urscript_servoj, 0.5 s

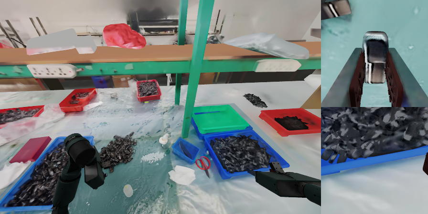R joints 109 -73 62 146 -2 -110 -147, 416 -425 137, 65 -1 -76, -2 -100 0, 86. L joints -110 -102 130 -130 6 145 21, 419 293 60, -1 0 -100, -85 -53 1, 14. Base. Camera 207 -1 645, 79 2 -61, 2 -100 -1
servoj([1.9063, -1.2660, 1.0814, 2.5488, -0.0421, -1.9199, -2.5744]) # right
rq_move(0) # right
servoj([-1.9270, -1.7843, 2.2645, -2.2637, 0.0969, 2.5254, 0.3742]) # left
rq_move(215) # left
set_base([0.000, 0.000, 0.0000])

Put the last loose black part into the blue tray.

servoj([-1.9990, -1.8065, 2.2717, -2.2920, 0.0487, 2.6123, 0.3287]) # left
rq_move(232) # left
set_base([0.000, 0.000, -0.0001])
